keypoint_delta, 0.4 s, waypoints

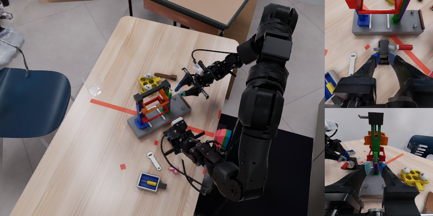R 66 1036 743, -85 2 -53, -53 -2 85, 18. L 51 1083 569, -39 65 65, 86 0 52, 20. Camera 1151, 0 84 54, 100 0 0

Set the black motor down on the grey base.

R501500499498500501498500501 L503509504484500489518500510
